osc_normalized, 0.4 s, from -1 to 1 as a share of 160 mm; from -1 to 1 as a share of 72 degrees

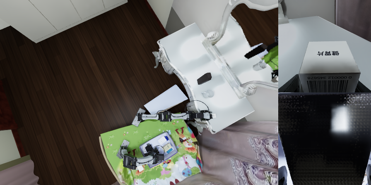R 286 -73 52, -2 -1 -100, -56 -83 2, 97. L 637 542 225, 87 48 -11, 48 -88 -1, 55. Camera 1 203 1585, -8 16 -98, 89 45 0

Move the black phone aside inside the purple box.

[0.000, 0.003, -0.001, -0.003, -0.001, 0.000, -0.82, 0.000, 0.005, -0.005, 0.000, 0.000, 0.000, -0.13]
